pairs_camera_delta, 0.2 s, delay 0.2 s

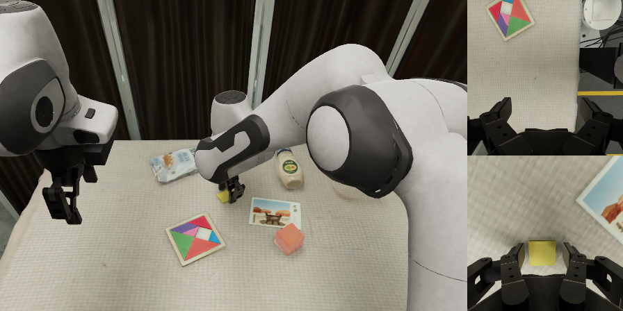R -18 105 982, -3 71 70, 53 61 -59, 48. L -262 75 597, -4 72 69, 1 69 -72, 85. Camera 784, 3 -71 -70

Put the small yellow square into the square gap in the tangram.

R: position x=+0 y=+0 z=+2 rotation rx=+0.1 ry=+0.1 rz=-0.1 grip=+1
